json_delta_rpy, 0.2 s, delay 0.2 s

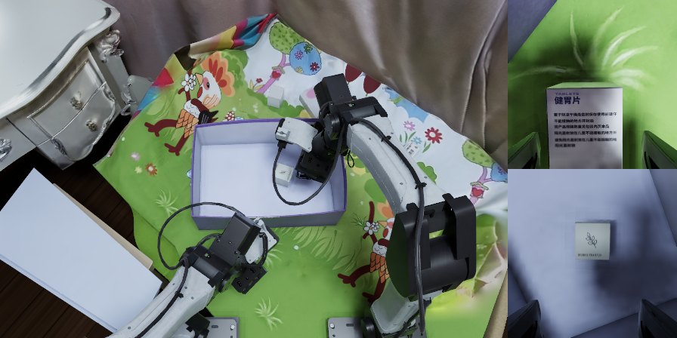R 347 -57 137, 11 32 -94, 94 -35 -1, 63. L 155 76 35, 25 -24 -94, -74 -67 -3, 67. Camera -33 51 928, 42 0 -91, -1 -100 -1

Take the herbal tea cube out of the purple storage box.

{"right": {"grip": 0.64}, "left": {"position": {"x": -2.8, "y": 7.4, "z": 33.3}, "rotation": {"roll": -0.4, "pitch": 1.2, "yaw": 2.0}, "grip": 0.69}}
